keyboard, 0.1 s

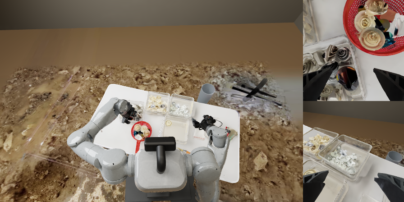R 317 1085 485, -23 58 78, 96 2 27, 79. L -183 1173 531, 23 97 5, -38 14 -91, 69. Camera 1302, -2 86 50, 100 2 0

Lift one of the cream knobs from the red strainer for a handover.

L> d5 s8 i1 e2 j3
